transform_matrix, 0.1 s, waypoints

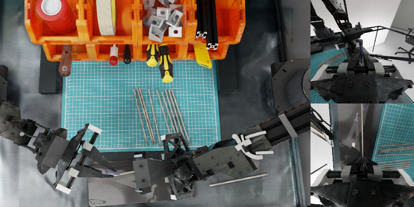R -191 -57 38, -3 25 -97, 99 14 0, 3. L -198 79 138, -45 -87 -20, -89 46 0, 7. Camera -167 8 791, 19 -5 -98, -3 -100 5
right matrix: -0.133 0.991 -0.032 -0.191 0.958 0.137 0.253 -0.057 0.255 0.003 -0.967 0.038; gripper: 0.003
left matrix: -0.087 -0.890 -0.447 -0.198 -0.179 0.455 -0.872 0.079 0.980 0.004 -0.199 0.138; gripper: 0.007

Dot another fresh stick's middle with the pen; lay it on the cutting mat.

right matrix: 0.008 1.000 0.006 -0.185 0.965 -0.010 0.263 -0.064 0.264 0.003 -0.965 0.047; gripper: 0.000
left matrix: -0.079 -0.890 -0.449 -0.197 -0.155 0.456 -0.876 0.076 0.985 0.000 -0.174 0.144; gripper: 0.000
